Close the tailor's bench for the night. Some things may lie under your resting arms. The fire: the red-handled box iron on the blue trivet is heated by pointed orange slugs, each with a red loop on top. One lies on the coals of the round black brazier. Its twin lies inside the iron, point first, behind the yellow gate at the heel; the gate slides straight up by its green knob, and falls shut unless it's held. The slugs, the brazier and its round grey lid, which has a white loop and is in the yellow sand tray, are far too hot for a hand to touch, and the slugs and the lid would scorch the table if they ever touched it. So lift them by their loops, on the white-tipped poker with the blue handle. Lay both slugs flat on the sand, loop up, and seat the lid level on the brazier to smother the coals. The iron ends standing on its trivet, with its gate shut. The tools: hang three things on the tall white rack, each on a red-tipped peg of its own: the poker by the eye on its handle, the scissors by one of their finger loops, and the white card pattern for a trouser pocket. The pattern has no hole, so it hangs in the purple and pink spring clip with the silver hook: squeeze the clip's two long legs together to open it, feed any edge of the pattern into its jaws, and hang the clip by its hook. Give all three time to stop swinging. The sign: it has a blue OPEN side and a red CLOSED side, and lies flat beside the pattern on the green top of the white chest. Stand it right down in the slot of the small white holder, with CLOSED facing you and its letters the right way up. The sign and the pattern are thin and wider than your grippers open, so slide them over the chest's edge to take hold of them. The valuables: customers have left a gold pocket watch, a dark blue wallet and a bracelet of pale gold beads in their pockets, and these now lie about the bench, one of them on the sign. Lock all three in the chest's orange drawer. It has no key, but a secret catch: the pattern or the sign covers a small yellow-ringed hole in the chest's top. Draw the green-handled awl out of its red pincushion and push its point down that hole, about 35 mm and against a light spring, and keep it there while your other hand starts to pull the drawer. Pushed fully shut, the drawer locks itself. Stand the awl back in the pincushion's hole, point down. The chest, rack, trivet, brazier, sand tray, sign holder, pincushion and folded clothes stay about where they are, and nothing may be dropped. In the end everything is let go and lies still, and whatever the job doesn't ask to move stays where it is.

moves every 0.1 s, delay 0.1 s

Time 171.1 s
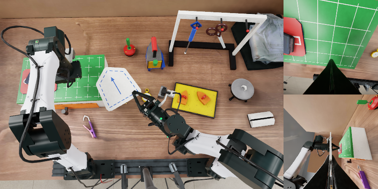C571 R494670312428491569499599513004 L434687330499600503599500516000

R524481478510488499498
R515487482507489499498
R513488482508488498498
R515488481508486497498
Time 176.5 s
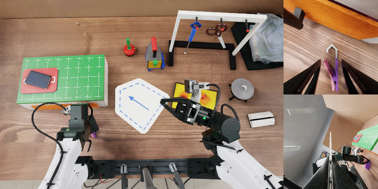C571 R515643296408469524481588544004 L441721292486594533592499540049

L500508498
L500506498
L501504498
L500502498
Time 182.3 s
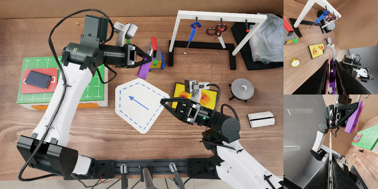C571 R515643296408469524481588544004 L510643331590542510543418461015

L534457485497517484490
L516475481496512489490
L505488482495508493490
L502491484497507494490
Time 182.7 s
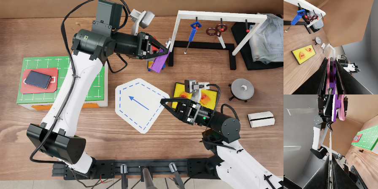C571 R515643296408469524481588544004 L520632329595531498527414457015

L502491483498506495490
L501491481498506495490
L500491479498506495490
L500492480498506495490
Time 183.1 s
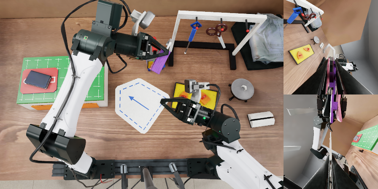C571 R515643296408469524481588544004 L520631328596529496525413457015

L501494483498505496490
L502496486498505496490
L502496487498505497490
L502496487498505497490
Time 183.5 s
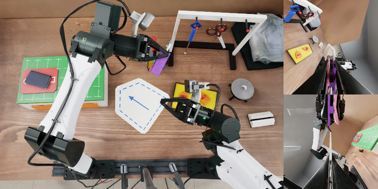C571 R515643296408469524481588544004 L520630326596528495523413457015

L502495488499505497490
L501495490500504497490
L500497493500502498490
L500499496
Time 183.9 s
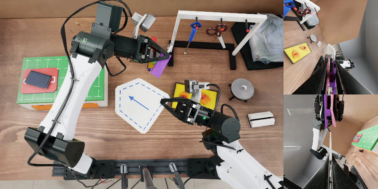C571 R515643296408469524481588544004 L520629324596526491520411458015

hold
hold
hold
hold
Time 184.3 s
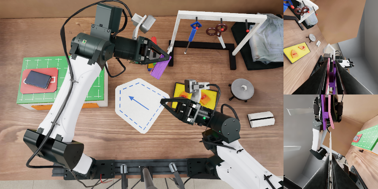C571 R515643296408469524481588544004 L520629323596525490519411458015

L496503499
L493504497
L490504495501501501490
L489503493
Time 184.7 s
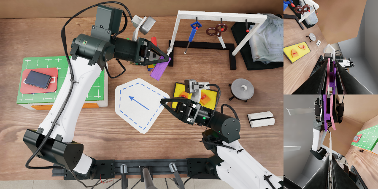C571 R515643296408469524481588544004 L520630322596526489519411459015

L492500496503501499490
L493498500503500499490
L492500498
L491502496502499500490
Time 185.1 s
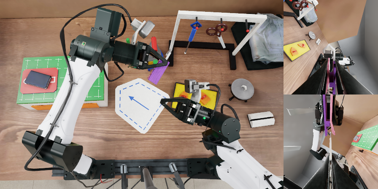C571 R515643296408469524481588544004 L519631319596526487519411458015

L491501497
L491500497
L491501497
L492503497
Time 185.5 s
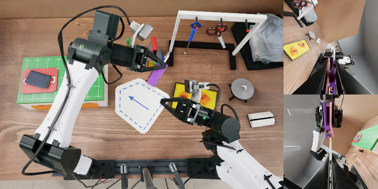C571 R515643296408469524481588544004 L518631317596526488518412456015

L492503497
L491503497
L491503498
L492501500
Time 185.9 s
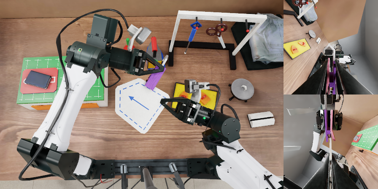C571 R515643296408469524481588544004 L516633315596526488519412456015

L494500501
L495500502
L495500502
L495500502
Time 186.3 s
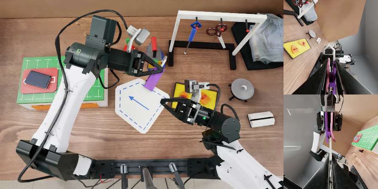C571 R515643296408469524481588544004 L516633315596526488518412456015

L495500502
L497500501
hold
hold
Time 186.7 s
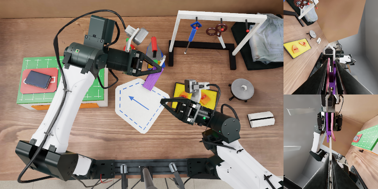C571 R515643296408469524481588544004 L515633315596526489519412456015

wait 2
L499502501499500500506
L499503502
L499504503499500500514
L500505503500500500505
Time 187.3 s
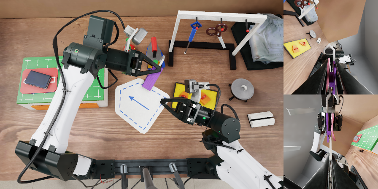C571 R515643296408469524481588544004 L514633315596526489519412457018

L500506503500500500509
L500508504499500500505
L500505505500500500518
L501503504501500500515
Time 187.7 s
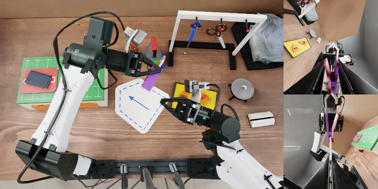C571 R515643296408469524481588544004 L514634315596526488519411458033

L501502504501500500507
L501503504
L501503504
L501503504
L501503504
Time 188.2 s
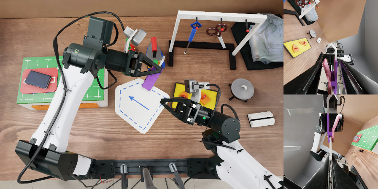C571 R515643296408469524481588544004 L514634316596526489519411457043

L501503503
L501503503
L501503503
L501503502
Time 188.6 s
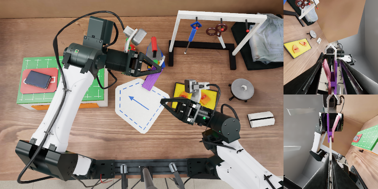C571 R515643296408469524481588544004 L514634316596525489518412457043

L501503502
hold
hold
hold
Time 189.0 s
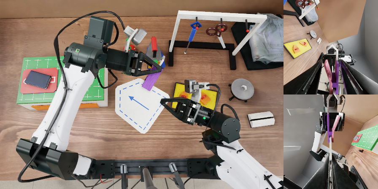C571 R515643296408469524481588544004 L514635316596526489518412457043

L488498501
L476494503
L466495509506498502500
L463495513514497503500
L468499513516497504500
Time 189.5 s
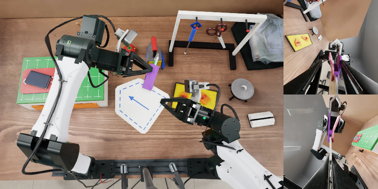C571 R515643296408469524481588544004 L506636317595528489523408467043

R509504499502504496498 L469509516517496509492
R519508498503508492498 L469517518515494513492
R524509495506509490498 L470519516512493514500
R523512493507508488498 L469520514509493515494
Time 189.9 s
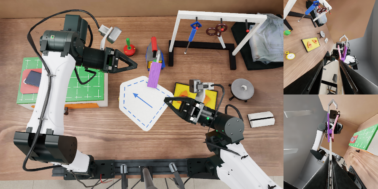C571 R519644297409473531488589544004 L495640322593536499532415459036

R520519495506507486498 L466522513507492515494
R520520495506507486498 L464525513506492516500
R512514494506503489498 L474518508504495512500
R512512495507503489498 L474517506504495512495
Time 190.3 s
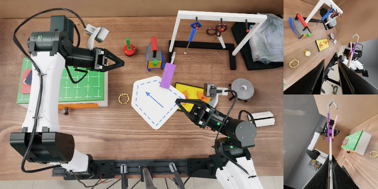C571 R528647297411482541504588547004 L485646327587548509547422458031

R514513497506504488498 L470518507504495513495
R519511498507506487498 L462521509503493514500
R512504496508503490498 L470516507503495512500
R512500496510502489498 L470518506502495512494
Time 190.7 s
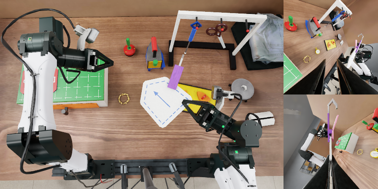C571 R534653298414492550518587545004 L475652331580557517558429460027

R514502497509503488498 L467520507501495513494
R518504498509505487498 L460523508500494514500
R511501496509502489498 L469519506500496512500
R510500497510501488498 L468518505500496512495
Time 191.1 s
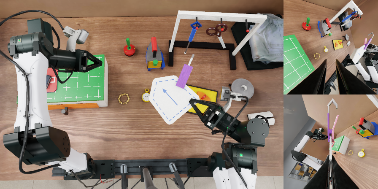C571 R541655300419499558530584544004 L464657333572565523568437464021

R513502499509503487498 L465517505500496512495
R517504501509505486498 L458519507500494513500
R511501500510502488498 L468516506500496511500
R511500501510501487498 L468514504500497512494
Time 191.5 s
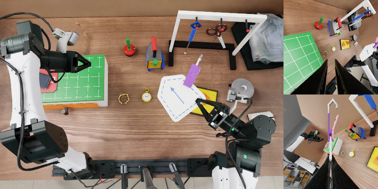C571 R547658301424506565543579543004 L453662335564572526577444469017

R513503502508502487498 L464514503499496512494
R517505505508504486498 L457516505499495513500
R511502503508502488498 L465512505500496512500
R511502504508502488498 L465509504500497512500
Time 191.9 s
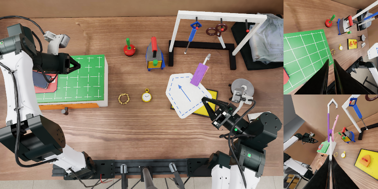C571 R553661303431511571555572542004 L442668336555579527583450474012

R514503506507504488498 L462507504500497513500
R518506509506507487498 L455509504500495514500
R514504507505505490498 L464507503500497512500
R515505509504505490498 L463506503499497512495
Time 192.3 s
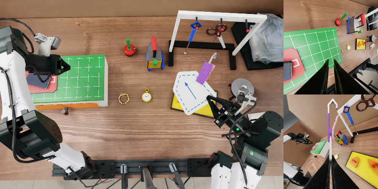C571 R558663306437515577565563541004 L431673337546584528589458479012

R517506511504506489498 L460506503499497513495
R520507513504508488498 L454508502498495514500
R515504510504506489498 L463505501498496512500
R515506510504506490498 L462504501498497512496
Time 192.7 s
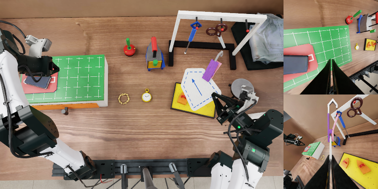C571 R564665309446519582575555537004 L420677337537589527593466485004

R516507512504507489498 L459505500498497512500
R519511514503508489498 L453507499497496513500
R514514511500506492498 L462505498497496511500
R515518512499507492498 L462504498497497512500
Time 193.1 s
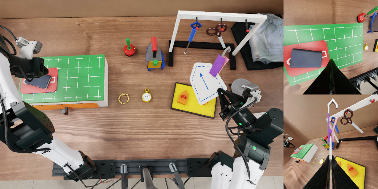C571 R569665313455520587584544533004 L408680336528593525596474490000

R516519513500508491498 L459503498497497513500
R518521515500509490498 L452505497496496514500
R512521511499506493498 L461504497496496511500
R511522512499506493498 L461504495495496511500
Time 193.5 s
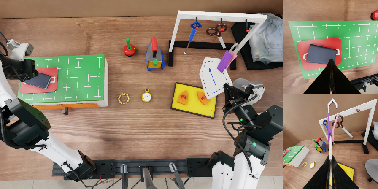C571 R576667318467521592591534525004 L397684335518596523598482495000

R512522513499507492498 L458503495495496512500
R515523516499508491498 L452504493494495513500
R511522511498507493498 L462503492494496511500
R515524515499509491498 L464507496494497510500
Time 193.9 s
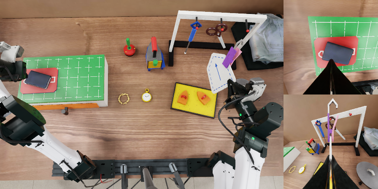C571 R581669323477521595595524518004 L385687334509598519600491501000

R519525521500511488498 L463510502495498509500
R515523517499509490498 L469508502496498507500
R517528518497511491498 L480513500496498505500
R516524519499511490498 L489512500498499505500
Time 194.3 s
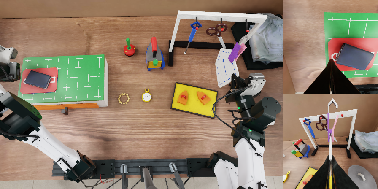C571 R588673331490519598599513508004 L376692334503599515600496504000

R516523520499511490498 L492512502499500504500
R510522510497508494498 L498510497497500502500
R505517509496505496498 L498504497497500502500
R501511511498502497498 L498502497
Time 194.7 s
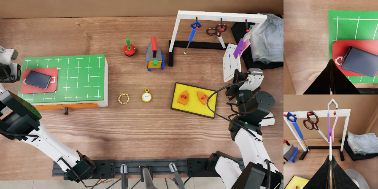C571 R593677337501518598600505498004 L373695335501599515600498504000

R499509514498500497498 L499502498
R499503514 L499502498
R499497514501500497498 L499501498
R498494513502499497498 L499501498
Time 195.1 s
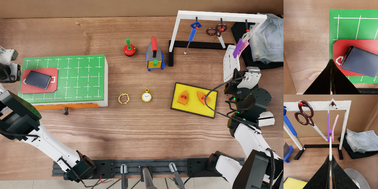C571 R595681340505522597600503494004 L373695335500599514600499504000

R497496512502499498498
R497496512
R497498512501499498498
R497498509
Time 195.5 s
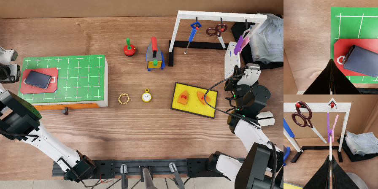C571 R595681343506520598600501494004 L372695334499599513600501504000

R496498506
R495497504
R495497504
R496497503
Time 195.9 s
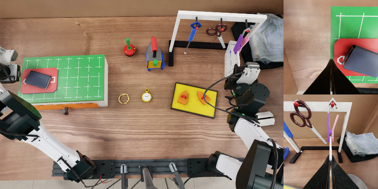C571 R595681344507520598600500493004 L372695334499599513600501504000

R497498502
R498498501
hold
hold
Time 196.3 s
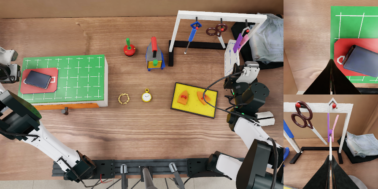C571 R595680345506520598600499494004 L373695334499599513600501504000

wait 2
R501500506503500500498
R502501512506501500498
R503506514507501501498
R503511513506501502498
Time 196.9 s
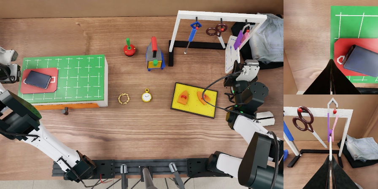C571 R595679348506513599600497495004 L373695334499599513600501504000

R504512512506502503498
R503512512505501503498
R503510508503501504498
R502510505502502503498
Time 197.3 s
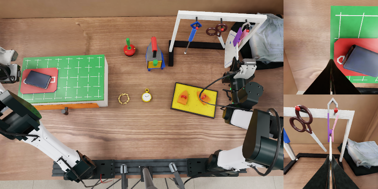C571 R595681352505504600600497495004 L373695334499599513600501504000

R502509504502502503498
R502511504502501503498
R503512502501502503498
R503512501500501503498
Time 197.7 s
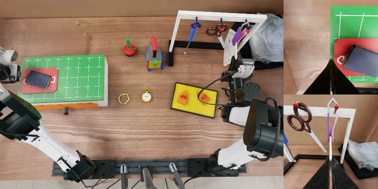C571 R595683354505500600600497495004 L373695334499599513600501504000

R502512500499501503498
R502512499498501504498
R502511498497501504498
R502511498497501504498
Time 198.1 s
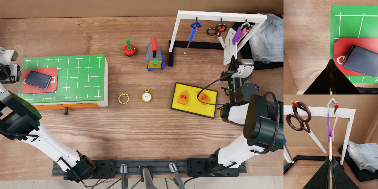C571 R595683355505497600600496495004 L373695334499599513600501504000

R501510497497501503498
R501510497497501503498
R501510497497501503498
R501509497498501503498
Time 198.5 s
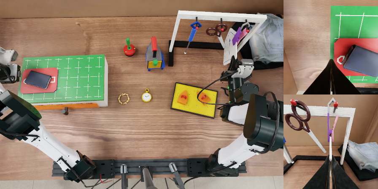C571 R596684355506498600600497494004 L373695334499599513600501504000

R501507497498501502498
R501505497
R500503497
R500502497
